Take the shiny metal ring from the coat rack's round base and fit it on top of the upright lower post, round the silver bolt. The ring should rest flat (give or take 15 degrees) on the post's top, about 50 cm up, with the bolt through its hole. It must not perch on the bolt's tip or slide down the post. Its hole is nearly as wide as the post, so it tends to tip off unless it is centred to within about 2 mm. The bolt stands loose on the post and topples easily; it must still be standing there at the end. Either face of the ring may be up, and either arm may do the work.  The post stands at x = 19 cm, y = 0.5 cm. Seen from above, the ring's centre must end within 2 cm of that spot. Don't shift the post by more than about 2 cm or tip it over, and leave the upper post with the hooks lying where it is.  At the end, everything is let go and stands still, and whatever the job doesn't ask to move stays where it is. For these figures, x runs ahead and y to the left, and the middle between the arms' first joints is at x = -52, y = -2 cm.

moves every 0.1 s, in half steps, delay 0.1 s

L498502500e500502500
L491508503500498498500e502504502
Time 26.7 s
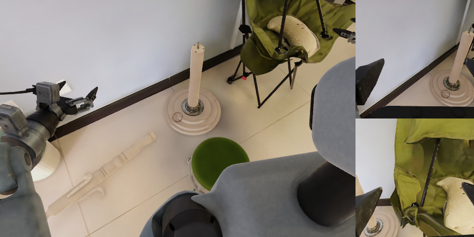C560 R646612413447524581584499555102e696628269 L433616348521526594598500478101e445631198

L483520505501496494500e502510502
L474532508499492492500e503516505
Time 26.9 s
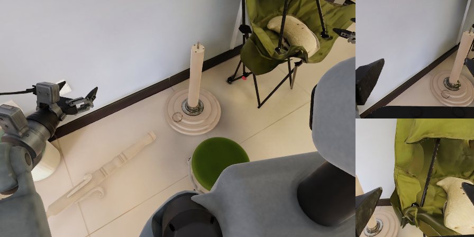C560 R646612413447524581584499555102e696628269 L431618348521526594598499479101e445632198

L466542511498490489500e505522507
L463552514498490488500e504526511
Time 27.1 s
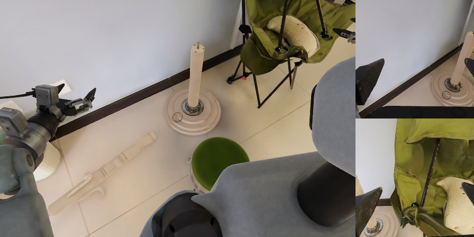C560 R646612413447524581584499555102e696628269 L428621350518526595598495482101e446634199

L459566518498490486500e506532511
L460578520499488484500e508536513
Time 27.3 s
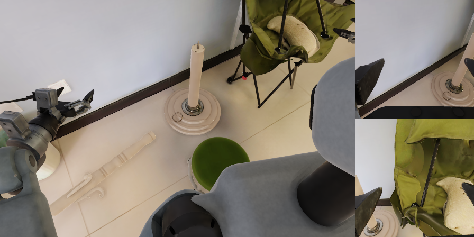C560 R646612413447524581584499555102e696628269 L424628351516525595599491486101e446637200

L462590524497486481500e509540518
L469604529495488481500e509542522
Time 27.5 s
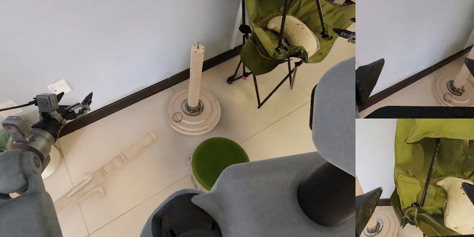C560 R646612413447524581584499555102e696628269 L421634353514525596598486490101e447640202

L476614535493488481500e508544528
L486626538493488479500e509546530
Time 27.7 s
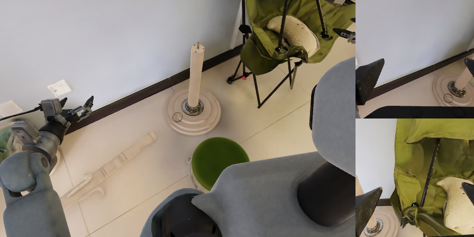C560 R646612413447524581584499555102e696628269 L418648357510527596597478496101e448645205

L501634543491490478500e511548534
L515646547489492480500e512550540
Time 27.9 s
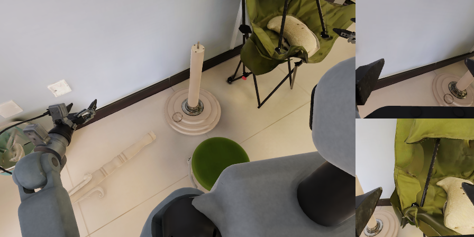C560 R646612413447524581584499555102e696628269 L417661361509529595596470500101e449650208

L532646554489494482500e511550546
L549652559487496482500e510548552
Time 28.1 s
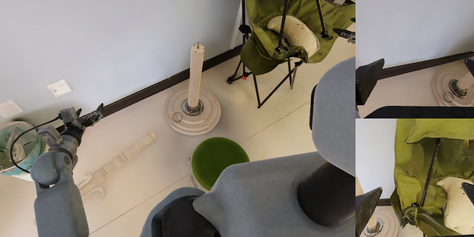C560 R646612413447524581584499555102e696628269 L420676367508532594593465504101e450655212

L567652562486498484500e509546556
L581652562484500487500e510544560
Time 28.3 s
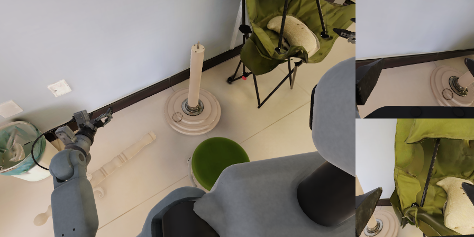C560 R646612413447524581584499555102e696628269 L424687371509535593592461506101e451659216

L597648563484504489500e509542566
L609638562483508491500e509538570
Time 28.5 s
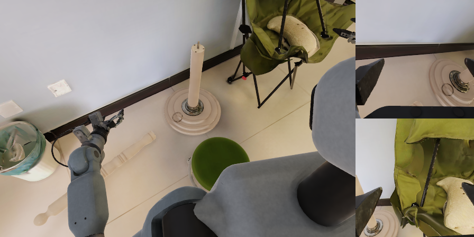C560 R646612413447524581584499555102e696628269 L435706379511541591590457508101e452664224

L618632560483508495500e508534572
L624622557484510499500e508530574
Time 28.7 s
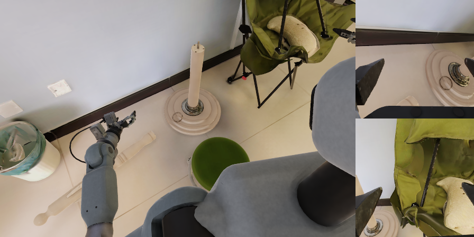C560 R646612413447524581584499555102e696628269 L447719385514546588589456509101e453667231

L631614552486514502500e510526577
L626604545485514506500e509520579
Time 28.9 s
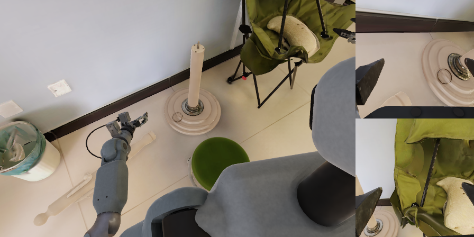C560 R646612413447524581584499555102e696628269 L460731391518551584590457507101e454670239

L619596540486514510500e507514578
L616584537488516514500e507510580
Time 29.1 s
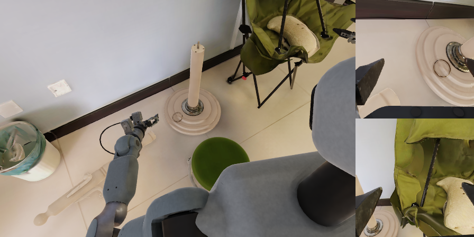C560 R646612413447524581584499555102e696628269 L469738394519554582591459506101e455671245

L605576529489518516500e507506578
L593564527491518517500e508500576
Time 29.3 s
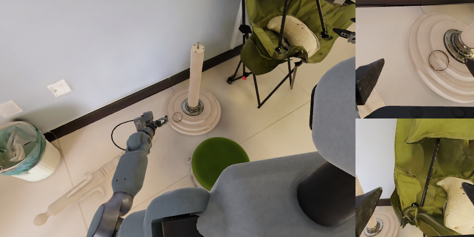C560 R646612413447524581584499555102e696628269 L483748398521560577594466501101e455672254

L577560523493516519500e506496572
L567550523494516521500e507494570
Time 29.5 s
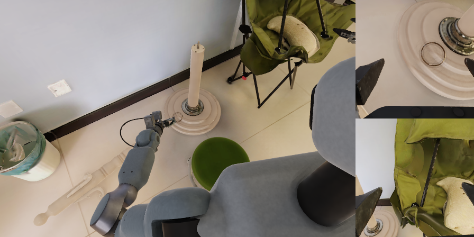C560 R646612413447524581584499555102e696628269 L491754400521563575596472496101e456672262

L554544519496514522500e508492564
L541536519498514522500e506490560
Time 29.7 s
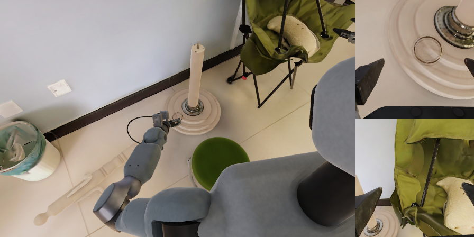C560 R646612413447524581584499555102e696628269 L497758403520566573597479492101e457671268

L530532515498514522500e505488554
L521522518499512520500e504488547
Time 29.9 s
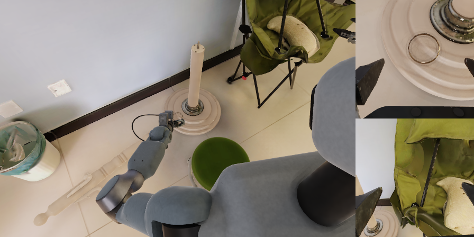C560 R646612413447524581584499555102e696628269 L499761404519567572598485488101e457670272

L514516516501508518500e505488541
L510512514501508516500e504488535
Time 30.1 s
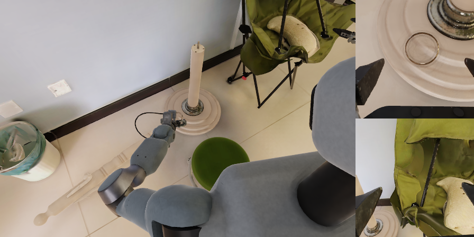C560 R646612413447524581584499555102e696628269 L501763406516568571599493484101e458669278

L507512509500508512500e504490527
L502506511501504508500e503494521
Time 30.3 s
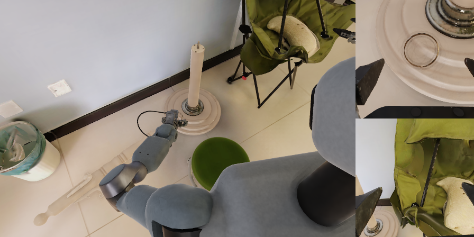C560 R646612413447524581584499555102e696628269 L502764407515569571598498481101e458668281

L499504506e502496512
Le501498506
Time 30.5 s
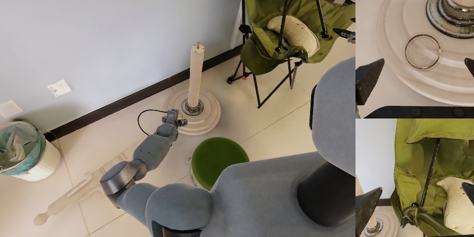C560 R646612413447524581584499555102e696628269 L502765407514569571598499481101e458667282

hold
hold
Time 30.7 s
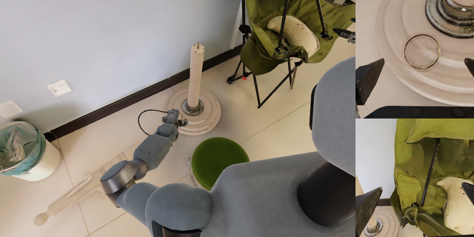C560 R646612413447524581584499555102e696628269 L502765407514569571598499481101e458667282

hold
hold
L502514512507500493480
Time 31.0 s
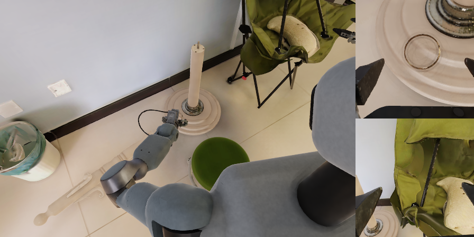C560 R646612413447524581584499555102e696628269 L502765407514569571598499481101e458667282

L505526521512500486480
L498530510508500491485
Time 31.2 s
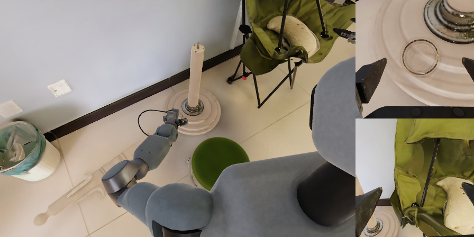C560 R646612413447524581584499555102e696628269 L504766410519564574598495480085e460669283

L493526507505500493500
L498518514508500489500
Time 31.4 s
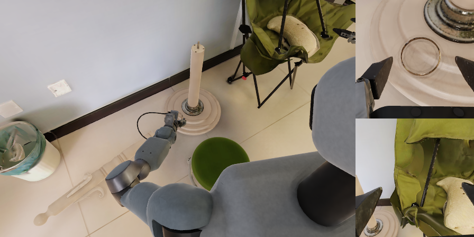C560 R646612413447524581584499555102e696628269 L504768411520562576598493480082e462670283

L496520513506498491500
L492520509505498493500
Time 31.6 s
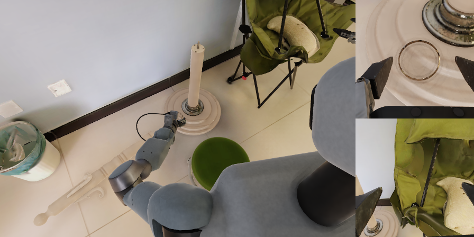C560 R646612413447524581584499555102e696628269 L504770412523559577597490480082e464671284

L497512506503500494500
L495514505501498496500
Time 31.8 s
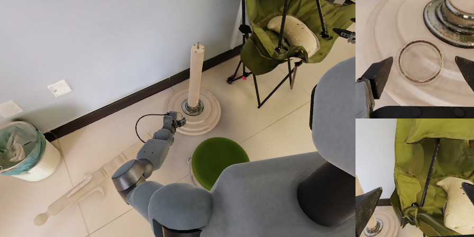C560 R646612413447524581584499555102e696628269 L504772413524558578597488479082e466672285

L499512508
L502510511503500496500
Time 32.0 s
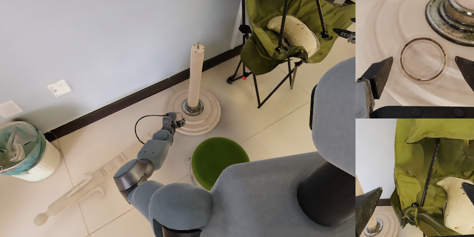C560 R646612413447524581584499555102e696628269 L504773414524557578597487480082e468672286

L499506508
L493504505
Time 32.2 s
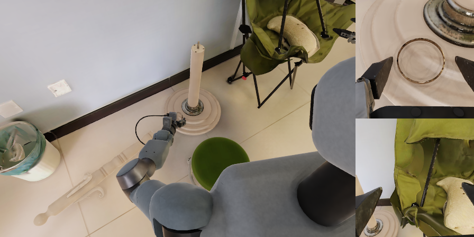C560 R646612413447524581584499555102e696628269 L504774414525556579597486479082e469672287

L497500504
L501498504500500500474
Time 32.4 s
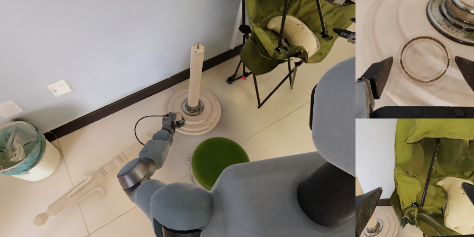C560 R646612413447524581584499555102e696628269 L503774414525557579597486479082e469673287

L502498502500500500474
L500500502500500500481
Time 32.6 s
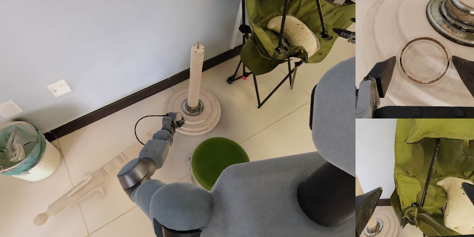C560 R646612413447524581584499555102e696628269 L503774415525556579597486479063e469672287

L502500500500500500493
L502500500500500500493
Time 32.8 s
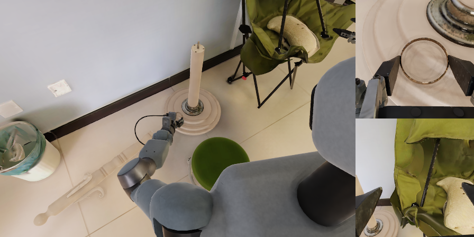C560 R646612413447524581584499555102e696628269 L503774415525556579597486479063e469672287

L502500500500500500493
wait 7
L500486500
L500472500
L498440502
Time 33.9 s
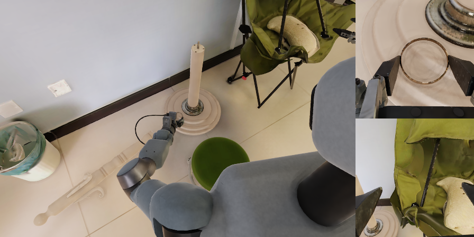C560 R646612413447524581584499555102e696628269 L504772415524557579597487479063e467672286

L500420500498500502490
L507392505497500504490
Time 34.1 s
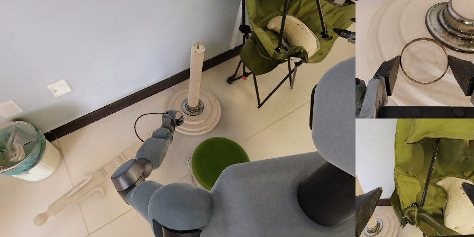C560 R646612413447524581584499555102e696628269 L502766414523559578597488481063e462669284

L517372509
L520362513502502500490
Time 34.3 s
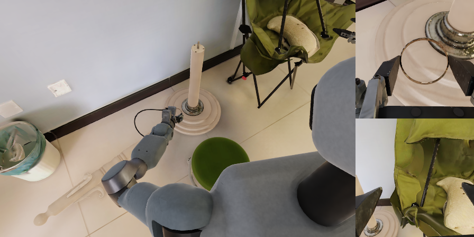C560 R646612413447524581584499555102e696628269 L502754415522560577598489481063e456666282

L517368509499502504490
L519366509497504504490
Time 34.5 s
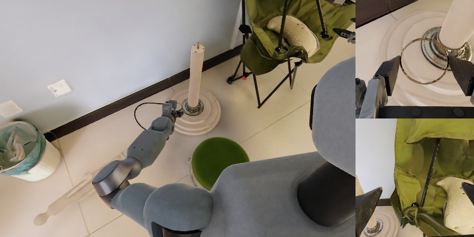C560 R646612413447524581584499555102e696628269 L503745415521561576598490481063e453663281

L514366510500502502490
L510364512499500504490
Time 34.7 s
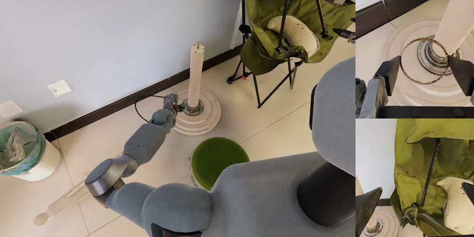C560 R646612413447524581584499555102e696628269 L504729416520563575598491481063e449659281

L513370508
L514366512500502502490
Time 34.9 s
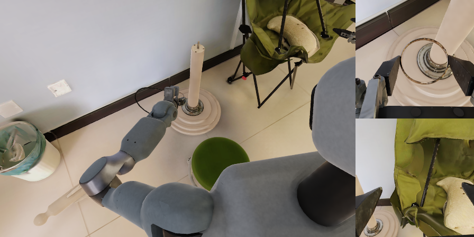C560 R646612413447524581584499555102e696628269 L505717416519564574598492481063e446656282

L509370510499502504490e473444530
L508368511499502504490e472434538
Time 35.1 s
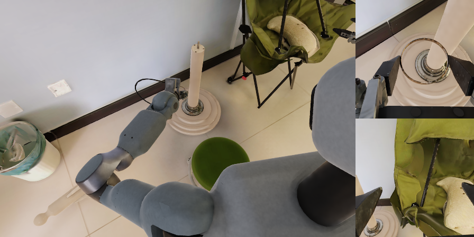C560 R646612413447524581584499555102e696628269 L506705417519565573598492482063e444651285

L507372509499502508490
L511374506499502506490
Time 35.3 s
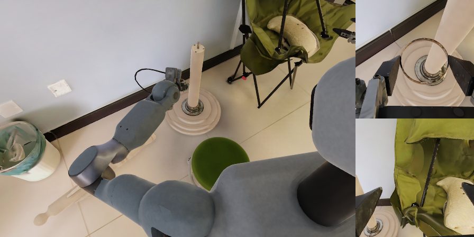C560 R646612413447524581584499555102e696628269 L506693417517567572598495481063e442646288

L511370508499502504490e477412543
L509368510499502504490e470376550
